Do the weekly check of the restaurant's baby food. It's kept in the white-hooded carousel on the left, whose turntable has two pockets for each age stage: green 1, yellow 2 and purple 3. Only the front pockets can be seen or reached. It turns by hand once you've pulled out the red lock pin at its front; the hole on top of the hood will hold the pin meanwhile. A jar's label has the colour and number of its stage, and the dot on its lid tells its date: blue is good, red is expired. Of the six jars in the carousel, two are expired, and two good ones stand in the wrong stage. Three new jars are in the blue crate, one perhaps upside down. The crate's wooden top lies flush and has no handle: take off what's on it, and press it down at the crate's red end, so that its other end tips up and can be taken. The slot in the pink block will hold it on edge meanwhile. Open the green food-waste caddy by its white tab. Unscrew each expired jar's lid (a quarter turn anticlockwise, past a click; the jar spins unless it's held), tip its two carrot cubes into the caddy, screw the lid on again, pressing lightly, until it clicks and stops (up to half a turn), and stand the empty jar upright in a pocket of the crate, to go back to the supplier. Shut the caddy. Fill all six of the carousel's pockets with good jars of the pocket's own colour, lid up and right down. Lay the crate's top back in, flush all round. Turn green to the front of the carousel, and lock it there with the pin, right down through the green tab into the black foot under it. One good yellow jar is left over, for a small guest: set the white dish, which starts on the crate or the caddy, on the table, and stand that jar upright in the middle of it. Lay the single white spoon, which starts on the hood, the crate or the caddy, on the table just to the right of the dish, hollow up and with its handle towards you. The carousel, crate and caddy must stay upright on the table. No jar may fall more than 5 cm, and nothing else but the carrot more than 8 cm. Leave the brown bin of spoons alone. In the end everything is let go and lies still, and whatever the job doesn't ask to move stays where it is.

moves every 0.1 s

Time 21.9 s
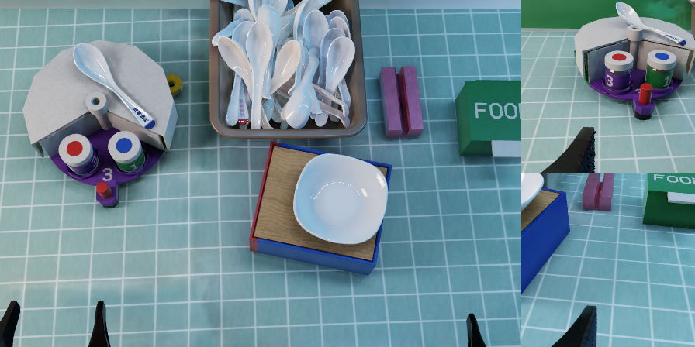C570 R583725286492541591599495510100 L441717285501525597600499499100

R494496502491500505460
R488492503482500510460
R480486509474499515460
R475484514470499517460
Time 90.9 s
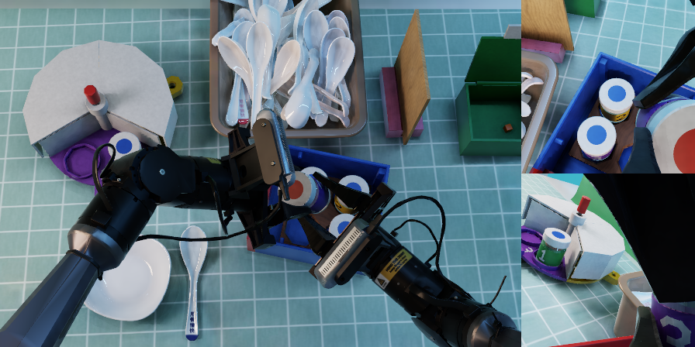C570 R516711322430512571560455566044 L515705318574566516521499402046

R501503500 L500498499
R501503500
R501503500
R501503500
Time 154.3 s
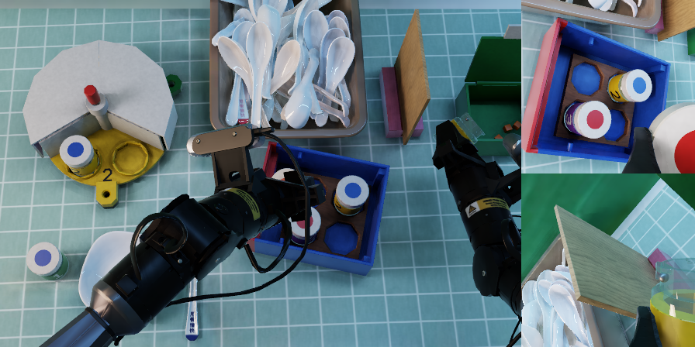C570 R569721345489541590568570476044 L512699318544576547587451498046

R467473463519472464490
R464474464521472465490
R461477466522472466490
R459478467523472466490
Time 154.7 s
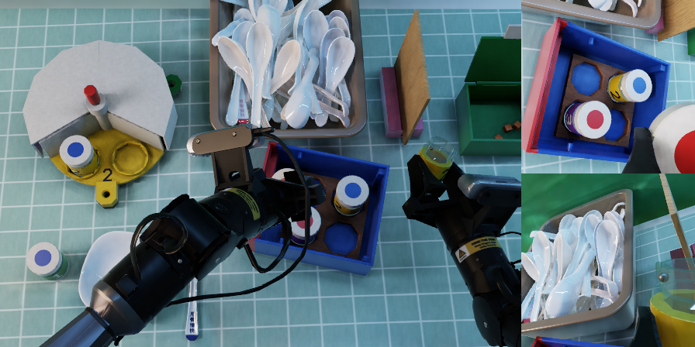C570 R557715333472531591591539515044 L512699318544576547587451498046

R456481468525472467490
R454483469525472469490
R451486472527472470490
R449488473527472471490
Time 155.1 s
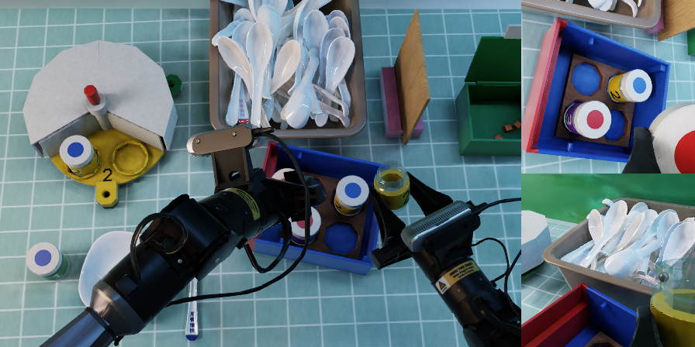C570 R542712324452522585587499550044 L512699318544576547587451498046

R448491476529472473490
R448495478529473474490
R451496491523479482490
R455494503517486489490
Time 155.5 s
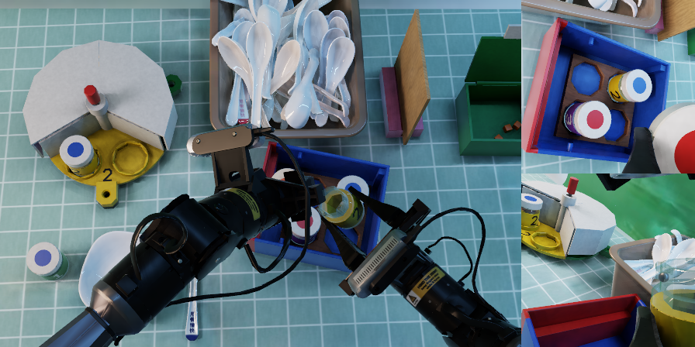C570 R525712318433517573563462567044 L512699318544576547587451498046

R465494511510493496490 L502504501496493499490
R475494514506497500490 L504508501493487498490
R487495510504500502490 L504509501491485498490
R494495505503501502490 L505509500492488499490
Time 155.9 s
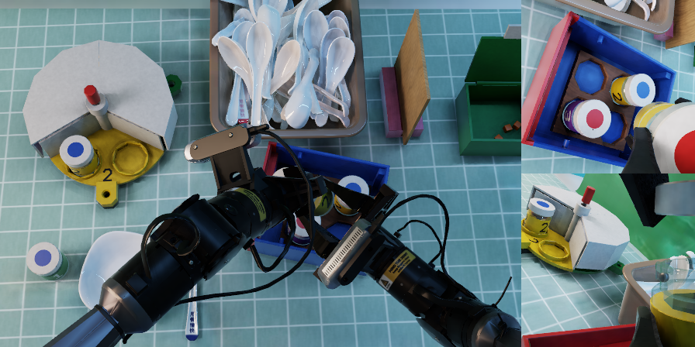C570 R517713321430515570559456568044 L513700319540578548585449512047

R498494501502501502490 L504506499495493500490
R499493501502500503490 L503504499497497501490
R499494501502500503490 L503502499
R499494500502500502490 L503501499
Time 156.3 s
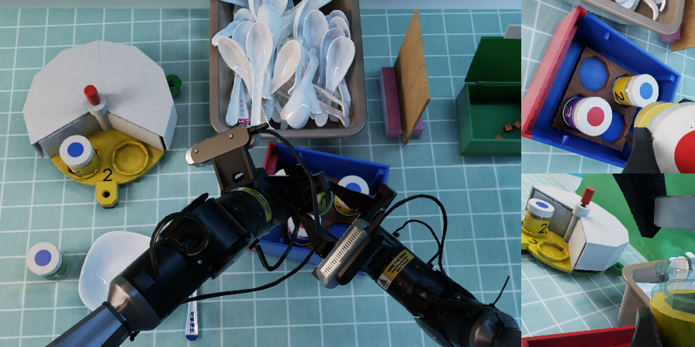C570 R517712321430514570559456568044 L513701319538579548585450517047

R499495500 L503502499
R500496500 L502502498
R500497500 L502502499
R500497500
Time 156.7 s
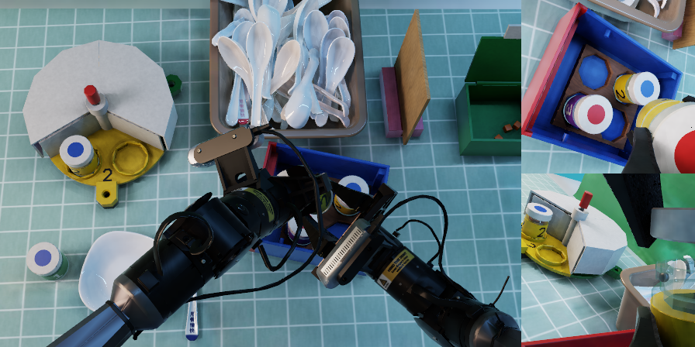C570 R517712321430513570559456567044 L513702319537580547585451517047

hold
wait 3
L502502500502503500490
L504505499504507500490
L505507500508514501490
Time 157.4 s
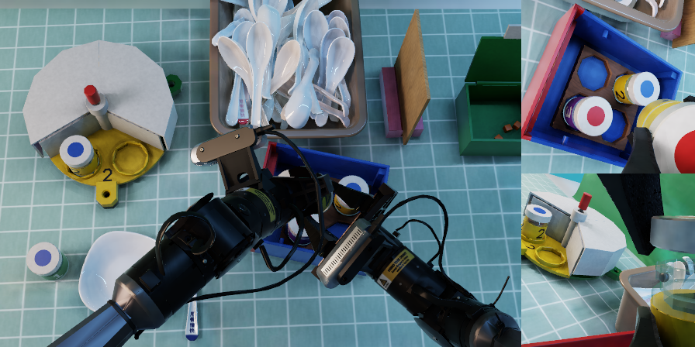C570 R517711321430513570560456567044 L514703319538579547587451512047

L506507499511519502490
L505505500513522502490
L504504501514523501490
L504505500512519501490
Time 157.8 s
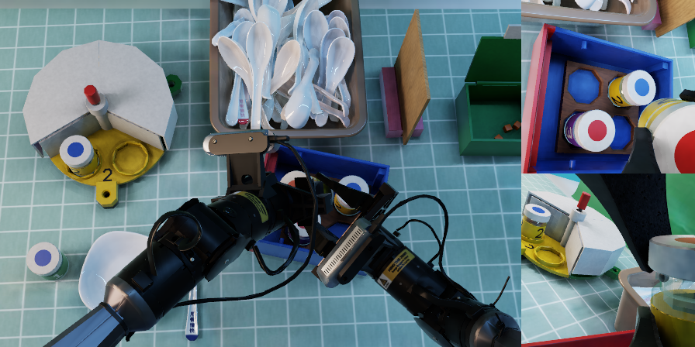C570 R517711322431513571560456567044 L516705319548574547587454484047

L503505499509515501490
L501502499505508500490
L500500499502504499490
hold
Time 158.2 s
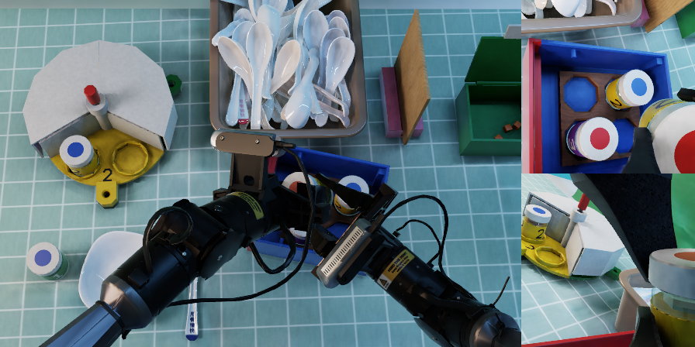C570 R517711321430513571560456567044 L516706319551572546586456473047

hold
hold
hold
hold
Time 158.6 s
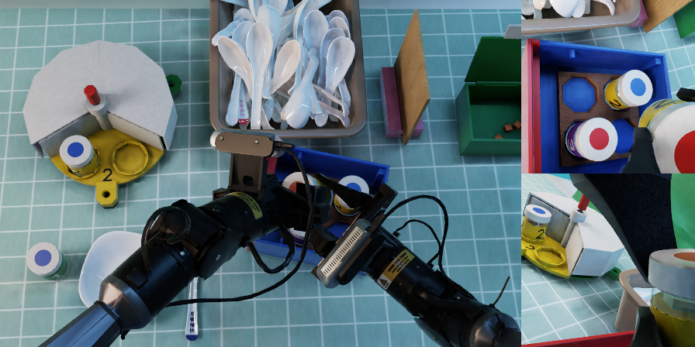C570 R517711321430513571560456567044 L516706319552572546585456473047

hold
hold
hold
hold
L500500499504506501490
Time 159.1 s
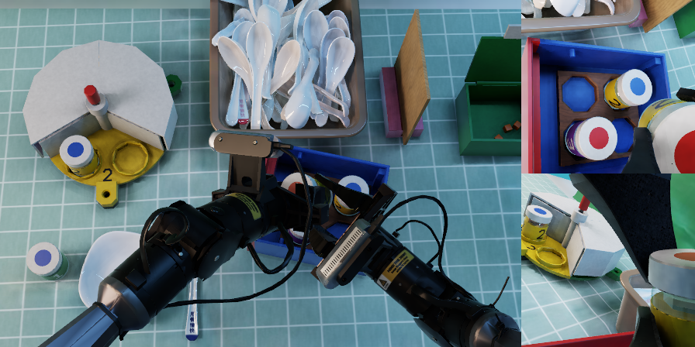C570 R517711321430513570560456567044 L516706319553572546585456472047

L500500499507512502490
L501499499513521503490
L502499499517527504490
L502499499519532504490
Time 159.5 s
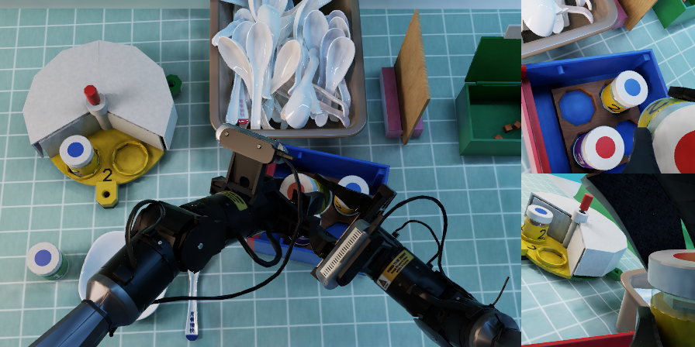C570 R517711321430513570559456567044 L516706318561567542577463447047

L502499498520533504490
L502499498520534505490
R501503500 L503501497520535505490
R501503500 L503501497519535505490
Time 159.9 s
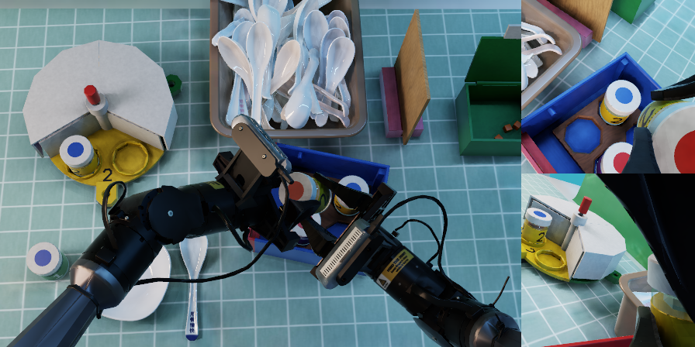C570 R516710321430512570559455567044 L515705318572562532552482417047

R501503500 L503501497519535505490
R500503500 L502501498515528504490
R500503499 L502501498511521503490
R500503499 L501501499506514502490
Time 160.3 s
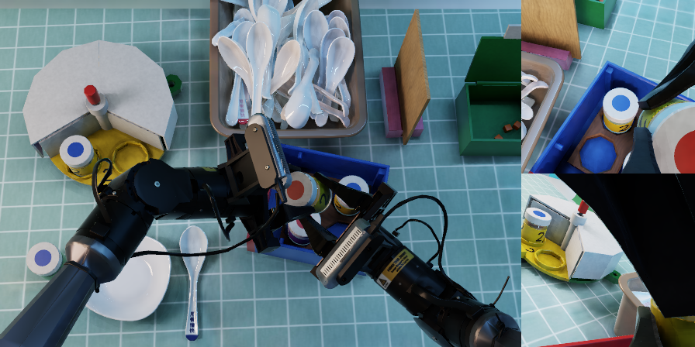C570 R516710321430512570560455567044 L515706318577560521527499404047

R500503499 L501501499504510501490
R500503500 L501501499502506501490
R500503500 L501501499502505501490
R500502499 L499498499502505501490
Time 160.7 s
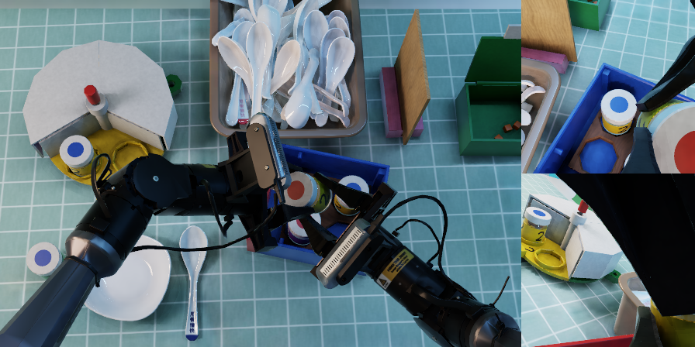C570 R517710321430512570560455567044 L515706318578560519524499403047

R500502499 L497495498502505501490
R500502500 L498495498502505501490
R500502500 L499496498502505501490
R500503500 L499496498502505501490
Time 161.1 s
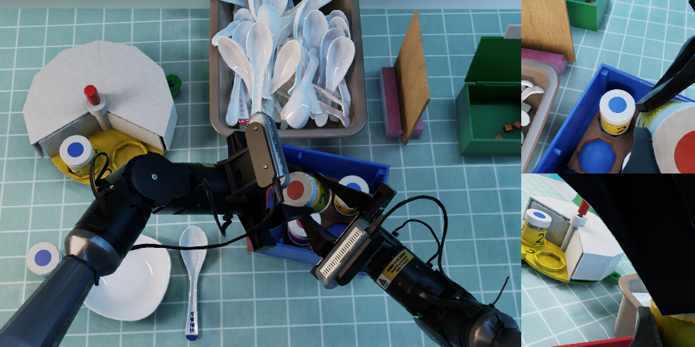C570 R516710321430511570560455567044 L515705318578560518524498403047

R501503500 L499497498503504501490
R501503500 L499497498503504501490
R501503500 L499497498503504502490
R501503500 L499497498503504501490
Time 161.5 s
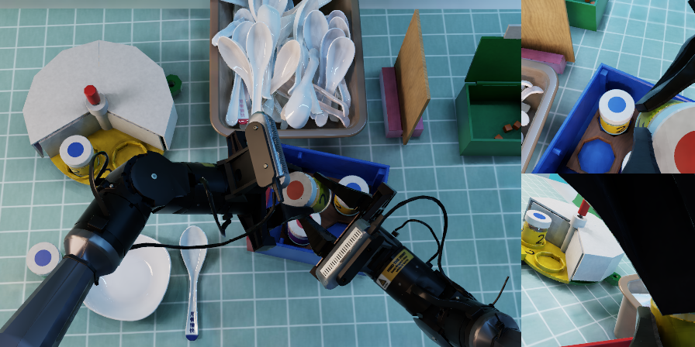C570 R516710321430511570560455567044 L515705318578560518523498403047

R501503500 L499497498503504501490
R501503500 L500498498503504501490
R501503500 L500498499503503501490
R501503500 L500498499502503501490
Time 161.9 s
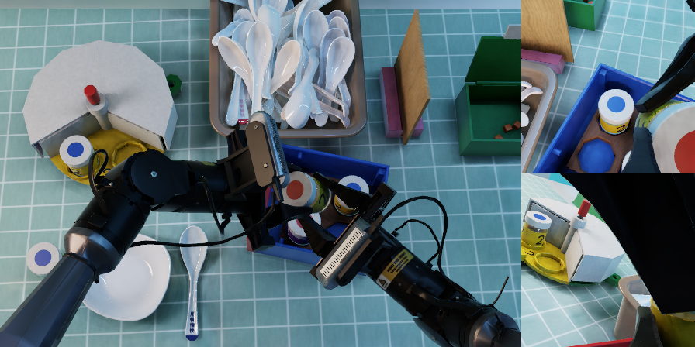C570 R516710321430511570560455567044 L515705318578561517522499402047

R501503500 L500499499502502501490
R501503500
R501504500
R501504500
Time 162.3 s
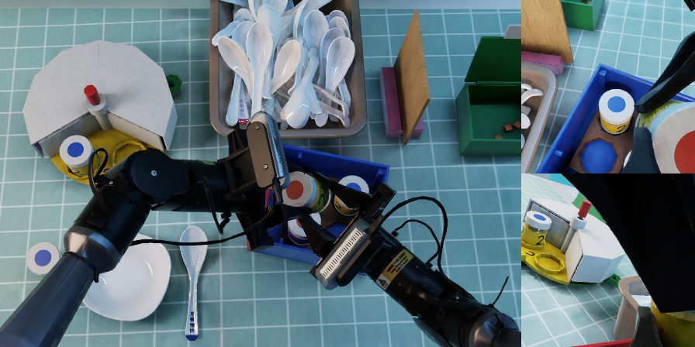C570 R516710321430511570559455567044 L515705318578561516520500402047

R501503500
R501503500
R501503500
R501502500
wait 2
L500501501498497499490
L501502501497494499490
R501501500500500500527 L501503501496493499490
R501501500500500500527 L502503501495492498490
R500500501501500500522 L502503501494492498490
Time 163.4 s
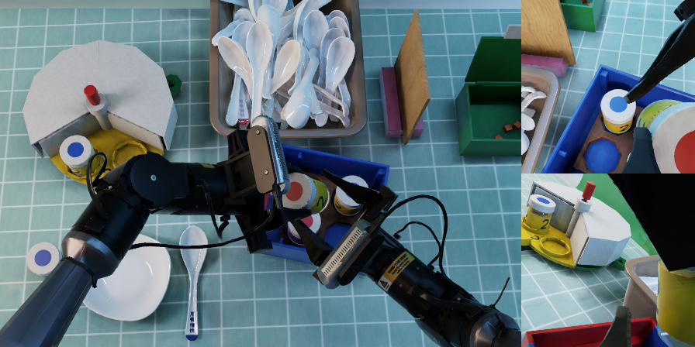C570 R518714321431517570559458568068 L515704317577561518519504402047

R496488501505499502500 L502506503492491497490
R510484488506499502500 L502508504491491497490
R525483475506499502500 L502508504491491497490
R544486468499506501500 L506515513485487505490
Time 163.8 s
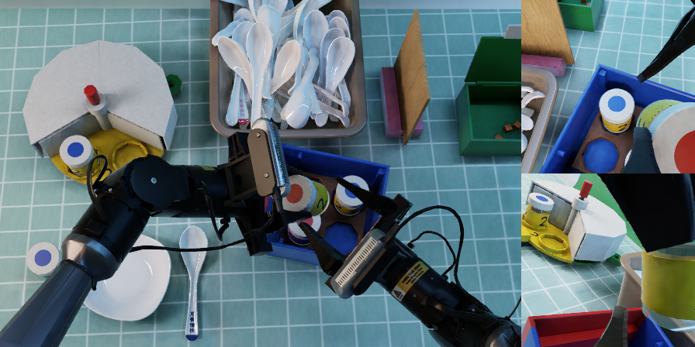C570 R523712317432516571560457567069 L515705317577562518520503402047

R554489466492512499500 L510521521479485514490
R564494471484520501500 L513529531478479524490
R573500476479526503500 L512534534479474530490
R578503477476530508500 L510537531485468530490
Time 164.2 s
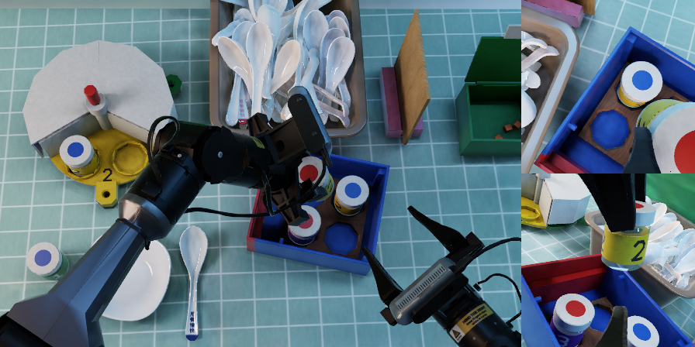C570 R545709308449527582575468558069 L520712326554583517538493408046

R580504476475532512500 L507538528492463528490
R572504477477532514500 L504534520496472518490
R563504478479531515500 L502529514498482508490
R544499484485523512500 L501519508498491502490
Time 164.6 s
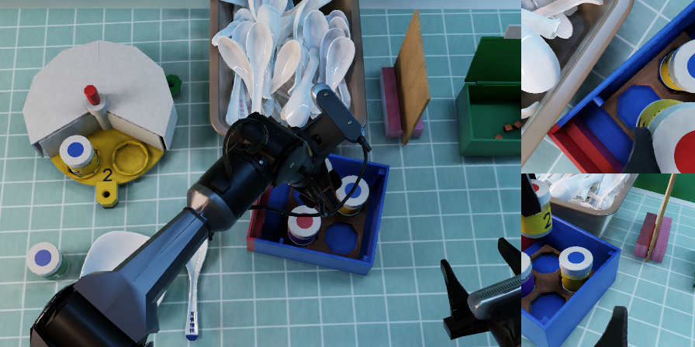C570 R570711301476544586595492530069 L521723331530593522559501419046

R529496489490517509500 L501509506499494499490
R513494495496508504500 L500504505500494498490
R505493498500503502500 L500503505500494498490
R501493500 L500503505499494498490
